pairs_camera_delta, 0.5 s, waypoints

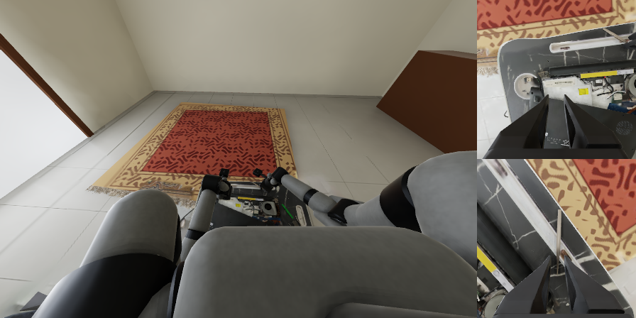R 152 181 827, -24 51 82, 64 -56 53, 22. L -77 182 698, 7 39 92, 98 14 -14, 25. Base. Camera 736, 0 -70 -72

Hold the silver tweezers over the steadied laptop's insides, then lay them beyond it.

R: position x=-2 y=-3 z=-3 rotation rx=+0.1 ry=-0.1 rz=+0.2 grip=+3 | L: position x=+0 y=+2 z=-1 rotation rx=-0.1 ry=+0.0 rz=+0.1 grip=+5 | base forward=+0 left=+0 turn_left=+0.0
